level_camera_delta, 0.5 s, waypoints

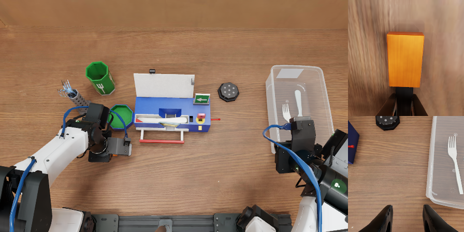R 285 648 158, -5 82 57, 100 0 9, 29. L -242 848 183, 0 100 0, 0 0 -100, 14. Camera 861, -1 94 35, 100 1 0

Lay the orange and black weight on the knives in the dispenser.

R500500500500500500501 L543415529511501500494
